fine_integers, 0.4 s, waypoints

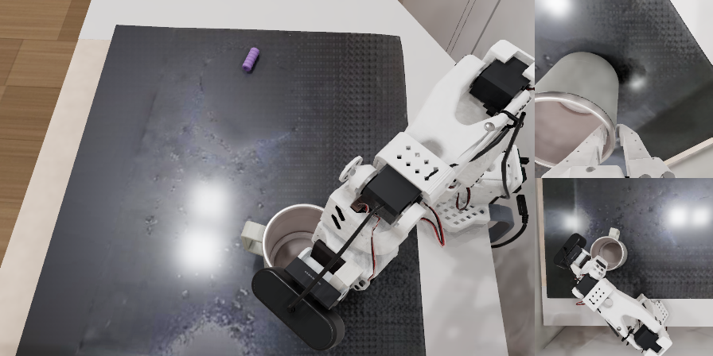R 124 147 90, 13 13 -98, -74 67 -1, 6. Camera 175 272 558, 6 -45 -89, -100 -8 -3
12375,14742,8999,-12045,27114,1016,615

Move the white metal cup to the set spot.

11940,15137,8693,-12081,26739,1236,0
